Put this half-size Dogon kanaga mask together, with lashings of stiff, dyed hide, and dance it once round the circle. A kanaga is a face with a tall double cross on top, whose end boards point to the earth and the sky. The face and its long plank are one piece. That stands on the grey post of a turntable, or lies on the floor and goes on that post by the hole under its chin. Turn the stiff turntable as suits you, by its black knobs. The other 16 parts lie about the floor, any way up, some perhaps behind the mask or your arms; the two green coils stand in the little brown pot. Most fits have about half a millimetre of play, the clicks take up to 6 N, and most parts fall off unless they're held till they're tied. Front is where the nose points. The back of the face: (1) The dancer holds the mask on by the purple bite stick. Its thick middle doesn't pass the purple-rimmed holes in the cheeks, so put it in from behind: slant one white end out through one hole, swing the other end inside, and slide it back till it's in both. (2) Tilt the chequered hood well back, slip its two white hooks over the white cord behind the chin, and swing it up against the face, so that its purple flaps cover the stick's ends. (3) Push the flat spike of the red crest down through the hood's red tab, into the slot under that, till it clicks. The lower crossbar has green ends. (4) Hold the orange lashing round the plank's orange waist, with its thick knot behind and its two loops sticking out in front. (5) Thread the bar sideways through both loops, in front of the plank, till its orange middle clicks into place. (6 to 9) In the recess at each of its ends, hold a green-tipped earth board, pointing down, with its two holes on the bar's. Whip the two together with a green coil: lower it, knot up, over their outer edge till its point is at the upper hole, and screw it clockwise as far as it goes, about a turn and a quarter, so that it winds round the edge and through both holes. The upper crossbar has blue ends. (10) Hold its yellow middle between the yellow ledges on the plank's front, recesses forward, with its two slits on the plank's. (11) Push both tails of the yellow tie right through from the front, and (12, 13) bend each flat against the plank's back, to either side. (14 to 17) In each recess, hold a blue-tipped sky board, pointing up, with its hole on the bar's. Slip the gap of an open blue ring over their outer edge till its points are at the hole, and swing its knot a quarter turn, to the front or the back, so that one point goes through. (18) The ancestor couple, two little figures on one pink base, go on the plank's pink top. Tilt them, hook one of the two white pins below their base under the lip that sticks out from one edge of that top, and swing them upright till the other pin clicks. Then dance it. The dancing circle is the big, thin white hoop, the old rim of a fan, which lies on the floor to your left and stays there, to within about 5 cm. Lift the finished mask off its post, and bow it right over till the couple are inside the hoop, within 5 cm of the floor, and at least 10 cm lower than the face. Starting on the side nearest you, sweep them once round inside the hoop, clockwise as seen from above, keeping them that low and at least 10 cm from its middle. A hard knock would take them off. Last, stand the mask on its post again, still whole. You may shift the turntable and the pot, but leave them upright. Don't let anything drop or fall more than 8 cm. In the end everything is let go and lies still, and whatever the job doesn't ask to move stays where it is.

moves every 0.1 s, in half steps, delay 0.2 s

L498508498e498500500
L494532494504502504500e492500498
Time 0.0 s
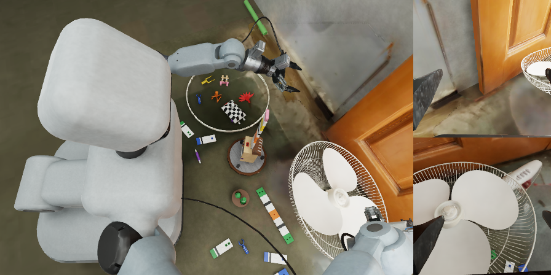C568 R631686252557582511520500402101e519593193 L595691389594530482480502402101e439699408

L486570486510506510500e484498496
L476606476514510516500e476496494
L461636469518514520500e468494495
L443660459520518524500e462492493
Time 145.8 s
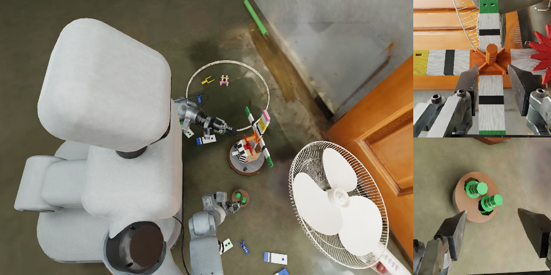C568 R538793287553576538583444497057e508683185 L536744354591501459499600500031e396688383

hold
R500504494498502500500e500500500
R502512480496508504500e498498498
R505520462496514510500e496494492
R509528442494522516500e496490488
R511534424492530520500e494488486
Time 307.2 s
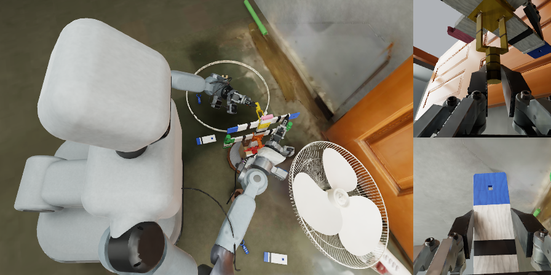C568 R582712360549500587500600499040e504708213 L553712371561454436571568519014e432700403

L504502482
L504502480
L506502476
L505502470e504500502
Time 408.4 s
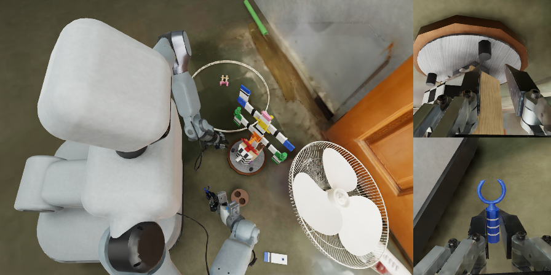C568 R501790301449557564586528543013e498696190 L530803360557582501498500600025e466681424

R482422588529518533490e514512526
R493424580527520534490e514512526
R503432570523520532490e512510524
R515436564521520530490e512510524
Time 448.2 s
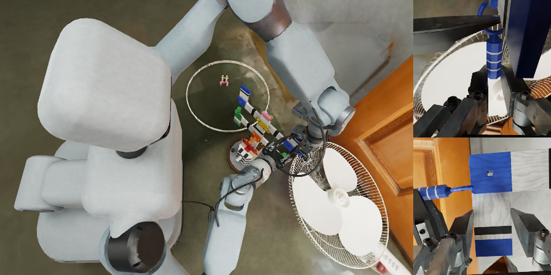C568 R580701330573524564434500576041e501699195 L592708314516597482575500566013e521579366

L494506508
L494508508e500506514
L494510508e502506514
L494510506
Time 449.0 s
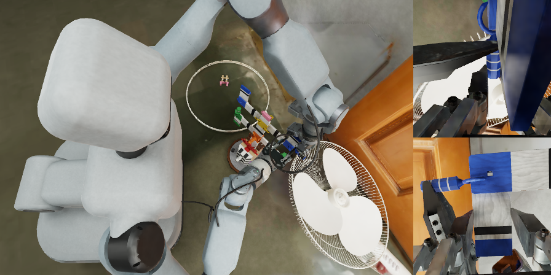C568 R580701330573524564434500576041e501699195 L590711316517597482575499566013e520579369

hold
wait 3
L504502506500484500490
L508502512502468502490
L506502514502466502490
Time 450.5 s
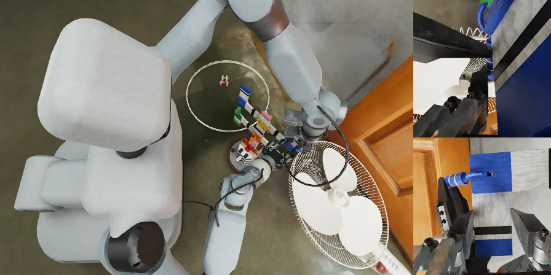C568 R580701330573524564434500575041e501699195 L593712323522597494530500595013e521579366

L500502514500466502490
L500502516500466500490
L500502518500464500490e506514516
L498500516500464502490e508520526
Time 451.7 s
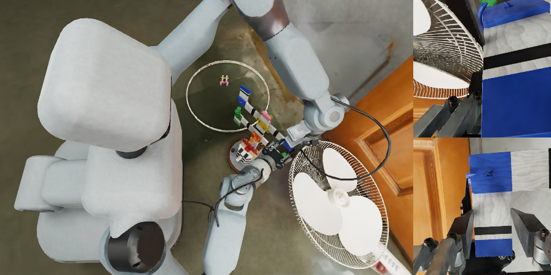C568 R580701330573524564434500575041e501699195 L593712332519598510453500588013e524585373

L494500508500480500490e504514518
L492500510500470502490e506518522
L492502508498478502490
L498502502498492500490
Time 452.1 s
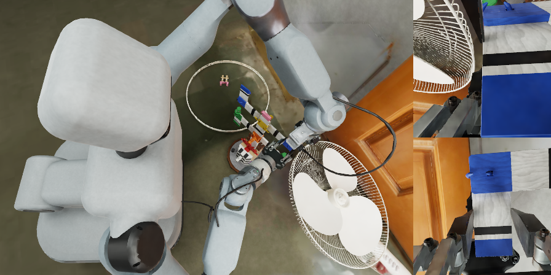C568 R580701330573524564434500575041e501699195 L591712334516598514437500577013e524587375

hold
hold
hold
R500500500500500500518 L500500500500500500517
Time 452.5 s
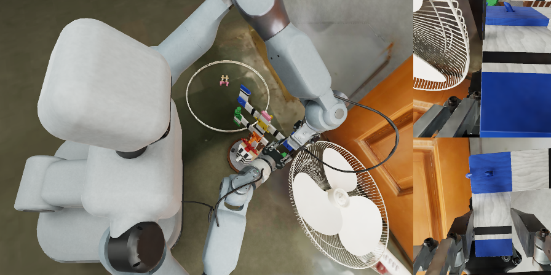C568 R580701330573524564434500575041e501699195 L591712335515598514432500573013e525588376

R500500500500500500518 L500500500500500500517
R500500500500500500515 L500500500500500500514
R500500500500500500505
hold
hold
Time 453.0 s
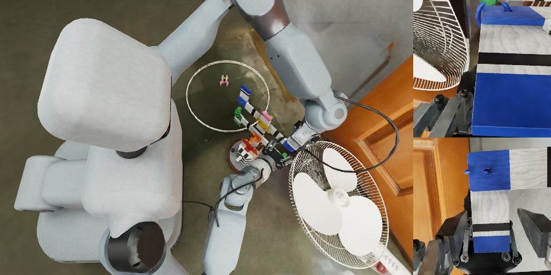C568 R580701330573524564434500575056e501699195 L591712335515598514432500573028e525588376

hold
R486496490 L500486500
R472492481 L500470500
R460490489 L502456498
R458490501 L502456498
R460494507 L504462498
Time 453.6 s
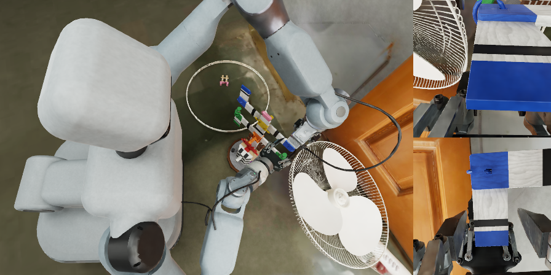C568 R577700327574524563435500576056e499699193 L590709335514598514431499573029e524587377

R468496507 L502468498e492500514
R474496504 L504474498e494502514
R478498504 L504480496
R480498504 L502482498
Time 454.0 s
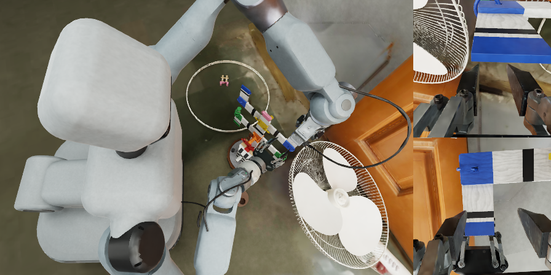C568 R570699327574523563435500576056e497700193 L590702335514598514432499573029e521585378

R480498504 L504480498
R480498504 L504480498
R480500504 L504480498
R488500502 L504486498
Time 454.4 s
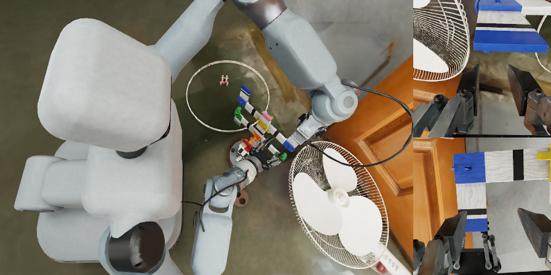C568 R567698328574523563435500576056e496700193 L590700335514598514432499573029e520584379

R492500502 L504492498e500506508
R496500502 L502494500e502508508
hold
hold
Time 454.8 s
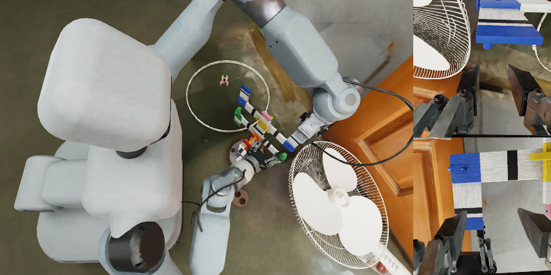C568 R565698328574523564435500576056e496700193 L590697335515598514432500573029e520584380

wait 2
R502518498500500504500e500498496
R514560486498504516500e500492490
R531614461497512530500e500486482
R545652435497522538500e500480476
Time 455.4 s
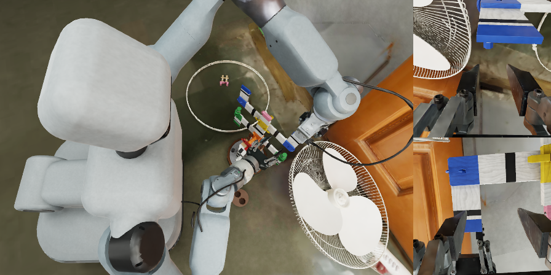C568 R565701328573526564435497576056e496700192 L590697335515598514432500573029e520584380

R548674413495528542500e500478474
R546678395495532544500e498478474
R540658389495534538500e498478476
R530622399495528528500e498482482
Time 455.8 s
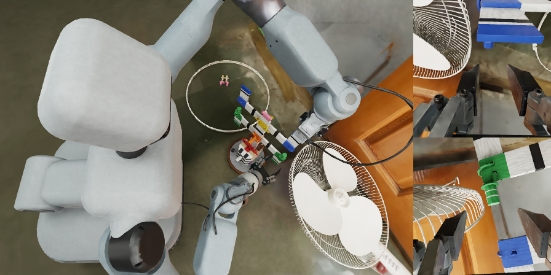C568 R572732315571548552450481585056e495697188 L591697335515598514432500573029e520584380

R519574434496518518500e498488488
R511530468498508506500e500494496
R508504492
R504500498
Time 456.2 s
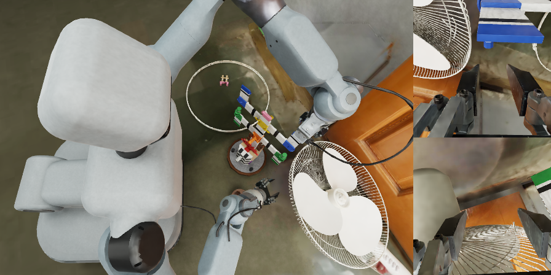C568 R577753299568562539469475592056e495694185 L591697335515598514432500573029e520584380

R504498498
R504500498
R504500498
R504498496
R504498498
R504498498
R504498498
R504498498
R504498498
R504498498
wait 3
L498506506498496502500e502504504
L494520524490482506500e500516524
L485542550480462514500e499534550
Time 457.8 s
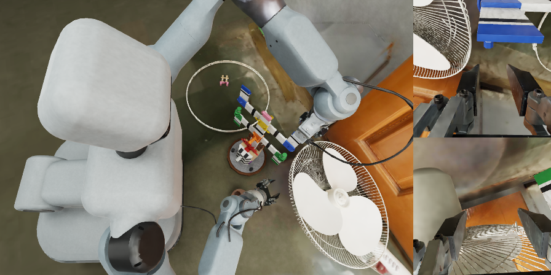C568 R577753298568562539470476592056e495693185 L591697335515598514431500573029e520585382

L475566578474444520500e493552576
L464584599468430527500e486568592
L448600613465416533500e470582607
L432614627463404537500e454594613
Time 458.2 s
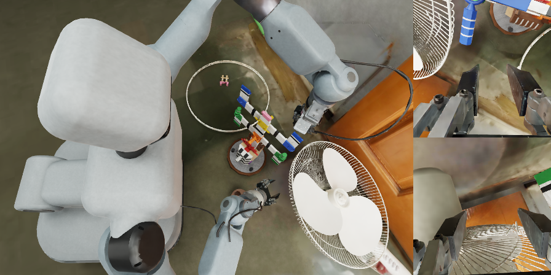C568 R577753298568562539470476592056e495693185 L587707346501600500412501548029e518593393

L410626636463396541500e434600613
L389634644467390545500e416602608
L367634646469386549500e398600596
L347630645473386551500e381594582
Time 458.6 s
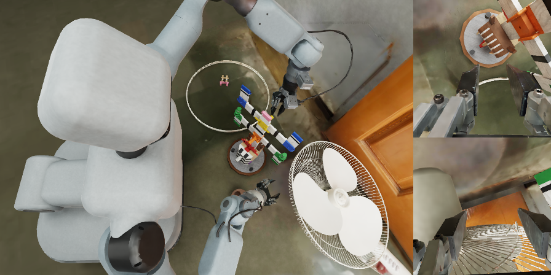C568 R577753298568562539470476592056e495693185 L571730372486593466405478480029e507612415

L329624643477390550500e371584566
L316610631479396546500e367568548
L310594621483402544500e367554532
L312578605487410542500e372540518
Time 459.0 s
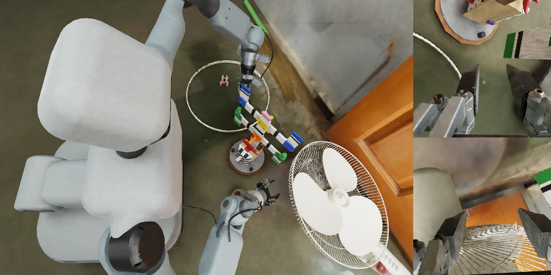C568 R577753298568562539470476592056e495693185 L540755400496578438461441429029e482630431

L326560587491422536500e388526508
L349542569493438528500e408516500
L389524550496456520500e438506497
L432514527498476512500e458504497
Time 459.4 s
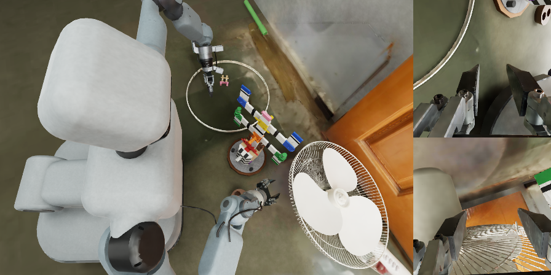C568 R577753298568562539470476592056e495693185 L503770421516573433525432431029e457638436

L482504508500490502500e484504498
L506500502
L504500498
hold
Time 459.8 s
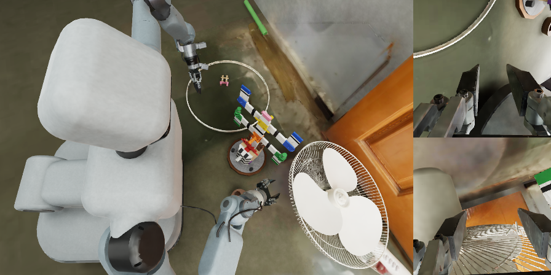C568 R577753298568562539470476592056e495693185 L490772426521574436541434437029e449639435

hold
L502500496
L502500496
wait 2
L500504500500502500500e510500502
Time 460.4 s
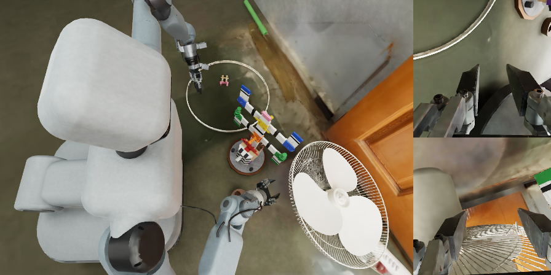C568 R577753298568562539470476592056e495693185 L491772426521574436541434437029e450639435

L496514500506508502500e514498502
L494526504512514502500e518498502
L490538500518522502500e524498502
L486550502522530502500e528500501
L494558498524534500500e538502501
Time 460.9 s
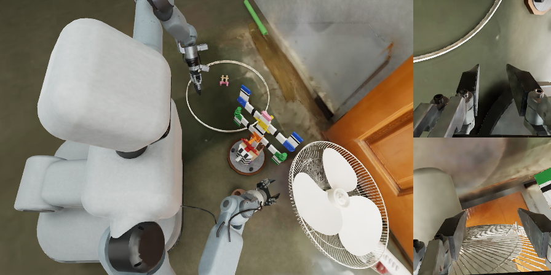C568 R577753298568562539470476592056e495693185 L489777427516578440537439430029e453639435

L498566498528536497500e540506501
L510568496530540493500e542508499
L526568488530542489500e546514497
L542568473528542483500e548520495
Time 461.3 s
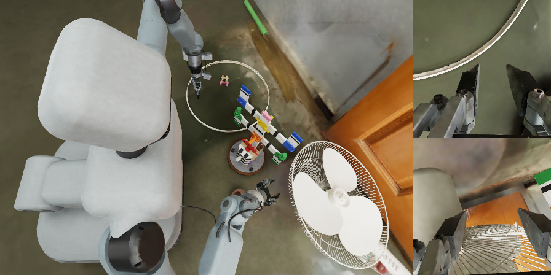C568 R577753298568562539470476592056e495693185 L488790429503589455516455412029e460640436

L549566457526540480500e548526493
L559562439522536476500e546532491
L568554417515532472500e544538489
L572544399511528470500e540544487
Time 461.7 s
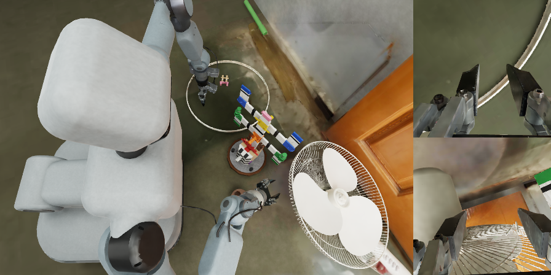C568 R577753298568562539470476592056e495693185 L498804425506597476483477404029e470644435

L574532381507522466500e536546485
L572520367503516464500e532550483
L559508359497510466500e526552484
L551496359493504468500e520552482
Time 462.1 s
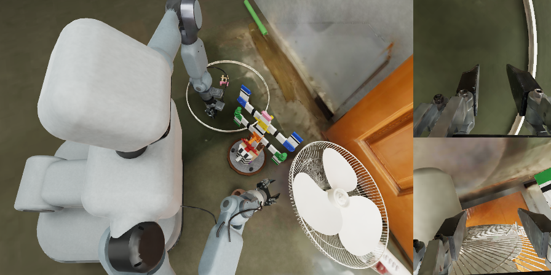C568 R577753298568562539470476592056e495693185 L515812406527595483462495408029e478653432

L542486369491498470500e514550482
L534478377490494474500e510548484
L524476394490492478500e506542484
L516474410490492482500e502538486
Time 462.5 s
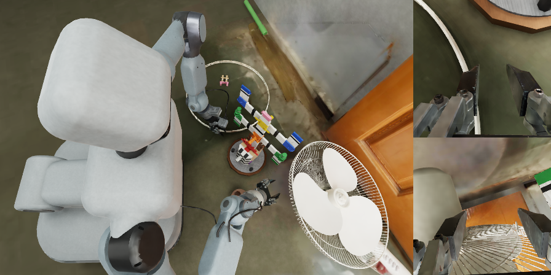C568 R577753298568562539470476592056e495693185 L527810380549585480460502408029e482663429

L509476430490492486500e500530488
L507482450492492490500e500522492
L501490470496496496500e500514494
L500496486e500504498
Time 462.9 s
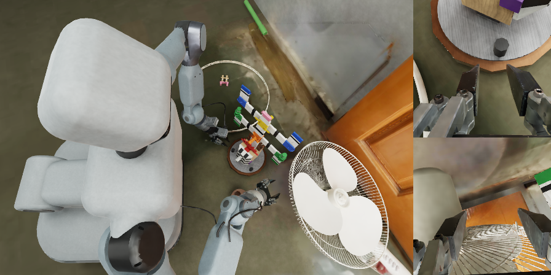C568 R577753298568562539470476592056e495693185 L531805364561577479467500406029e482670426

L500498496
hold
hold
hold
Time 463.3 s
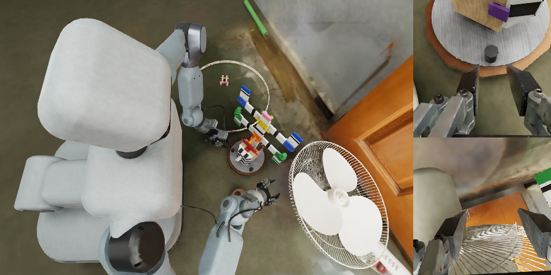C568 R577753298568562539470476592056e495693185 L531804361562576478468500405029e482671425

hold
L504504498500500500495
L508510496500500500495
L512512496
L512512500
L510512502
L510512500
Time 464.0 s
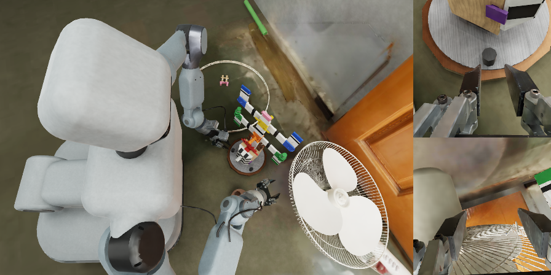C568 R577753298568562539470476592056e495693185 L532805360562576478467499405025e483672424

L508510500
L508510498
L510512500
L510514498
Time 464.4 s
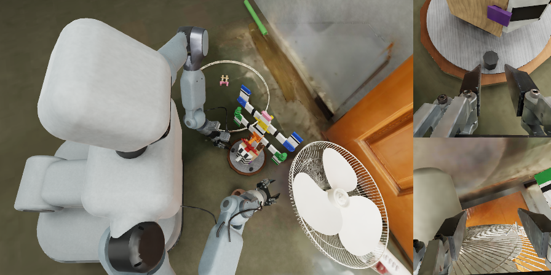C568 R577753298568562539470476592057e495693185 L534807360562576478467499405025e484674423

L512512500
L510512500
L510512500
L510512500
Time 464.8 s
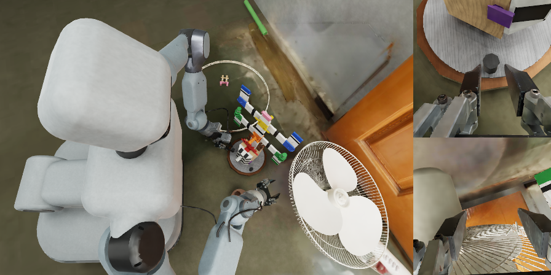C568 R577753298568562539470476592057e495693185 L536809359562576478467499405025e486676422

L510512498
L508512500
L508512498
L508512500
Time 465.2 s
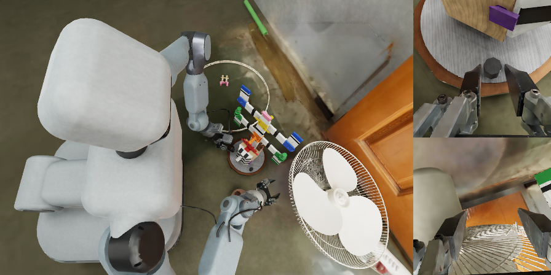C568 R577753298568562539470476592057e495693185 L538811359562576478467499405025e487677421

L510512498
L508512500
L506506500
L502502502
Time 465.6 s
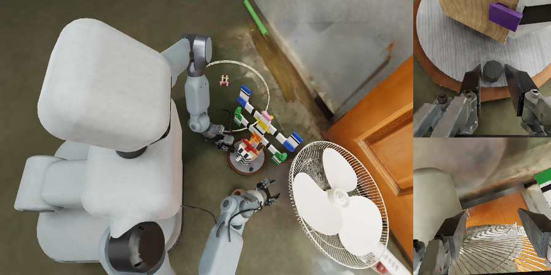C568 R577753298568562539470476592057e495693185 L539813358562576478467499405025e488679420

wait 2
L498502488500488500500
L494502474500476500500
L489500456498472500500
L491498452496472500500
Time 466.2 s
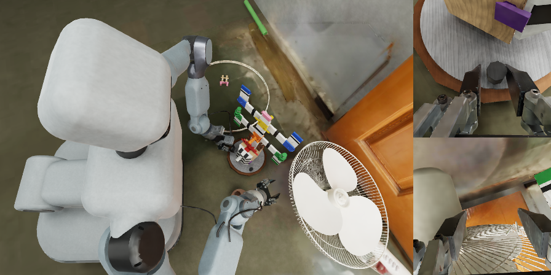C568 R577753298568562539470476592057e495693185 L540814358563576484474501403025e488681418

L491498440494474500500
L491498432494476502500
L499498430494476502500
L505496432492474500500e493552456
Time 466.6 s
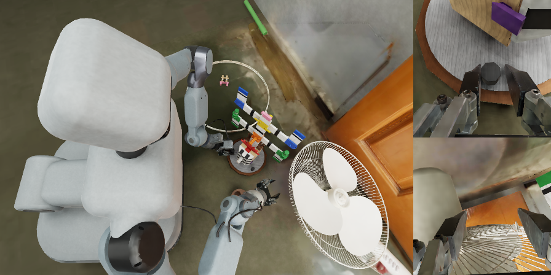C568 R577753298568562539470476592057e495693185 L539814355566575500497503400025e489689412

L513496436494474498500e489552454
L517496442494474498500
L523496446494474498500
L527496451496474498500
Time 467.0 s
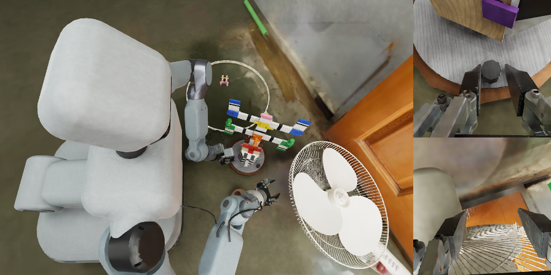C568 R577753298568562539470476592057e495693185 L539815346563576513518502402025e488698404

L531496455496472496500e491544444
L535494457498472496500e485544444
L537496463498472498500
L541494465496472496500
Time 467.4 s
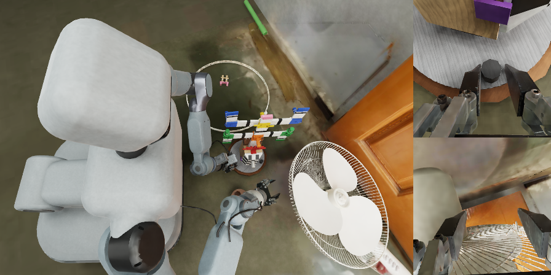C568 R577753298568562539470476592057e495693185 L542815340559576526539502408025e488706393

L536494475498480496500
L530494481498488496500e483522468
L526494486498490496500e476520474
L524496488498488496500
